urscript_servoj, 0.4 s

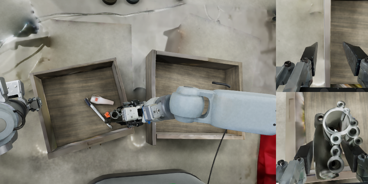R joints -5 64 -77 93 35 -24 -21, 283 119 158, -11 57 -81, 98 18 0, 45. L joints 73 -19 -7 -105 -109 36 -44, 340 413 176, 20 5 -98, 24 -97 0, 39. Camera 296 195 871, 11 -22 -97, -2 -98 21
servoj([-0.0952, 1.1128, -1.3395, 1.6184, 0.6166, -0.4272, -0.3674]) # right
rq_move(142) # right
servoj([1.2665, -0.3340, -0.1217, -1.8362, -1.9090, 0.6351, -0.7739]) # left
rq_move(156) # left

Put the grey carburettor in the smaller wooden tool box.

servoj([-0.1777, 1.2611, -1.2848, 1.5350, 0.6586, -0.5182, -0.2625]) # right
rq_move(255) # right
